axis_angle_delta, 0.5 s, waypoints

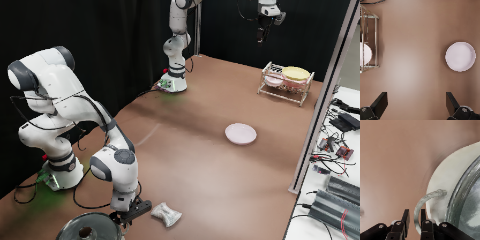R 457 -612 106, -4 -9 -100, -38 -92 10, 21. L 581 490 489, 5 0 -100, 1 -100 0, 88. Camera 983 -1078 1122, -41 69 -60, 86 51 0

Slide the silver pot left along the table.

right position: -6.9 4.5 0.2; rotation: 0.10 -0.02 1.00 21.7; gripper: 2.0
